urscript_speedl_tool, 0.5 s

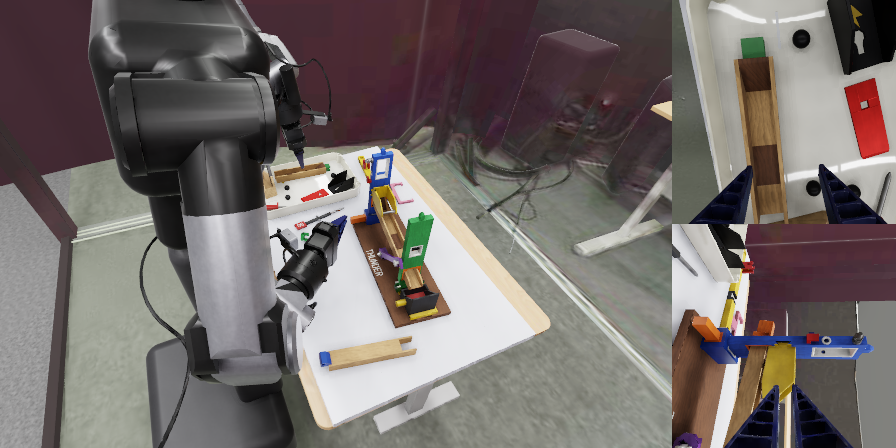R 16 678 661, 38 8 92, 4 -100 7, 12. L -112 738 975, 21 98 2, 30 -4 -95, 51. Camera 821, 0 72 69, 100 0 0

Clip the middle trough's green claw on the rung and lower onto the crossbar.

speedl(in_tool([0.000, 0.000, 0.000, 0.00, 0.00, 0.00]), a=5) # right
rq_move(226) # right
speedl(in_tool([-0.011, -0.022, 0.008, 0.07, 0.00, -0.06]), a=5) # left
rq_move(131) # left
